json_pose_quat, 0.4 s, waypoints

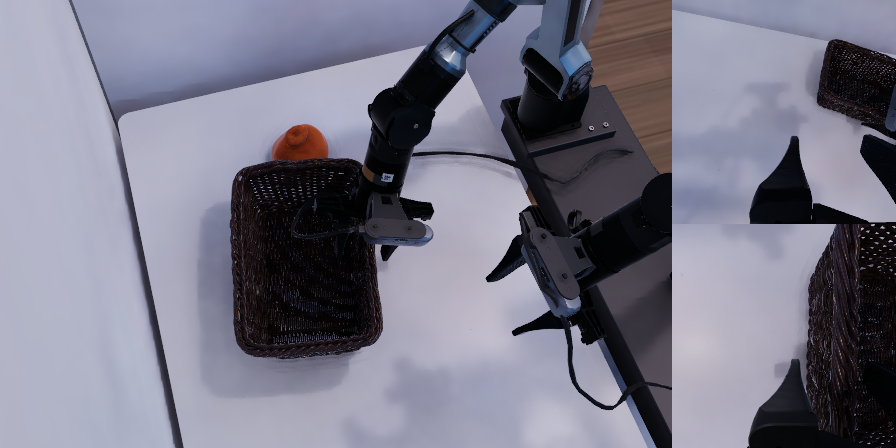R 340 -133 78, 26 28 -92, 96 -18 22, 60. L 226 59 236, 65 -5 -76, 12 -98 16, 61. Camera 526 393 1112, -13 -48 -87, -96 27 0
{"right": {"position": [0.340, -0.133, 0.078], "rotation": [0.021, -0.744, -0.638, -0.194], "gripper": 0.060}, "left": {"position": [0.226, 0.059, 0.236], "rotation": [0.056, 0.933, 0.086, 0.345], "gripper": 0.061}}

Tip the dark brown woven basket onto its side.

{"right": {"position": [0.339, -0.133, 0.077], "rotation": [0.019, -0.744, -0.639, -0.195], "gripper": 0.020}, "left": {"gripper": 0.060}}
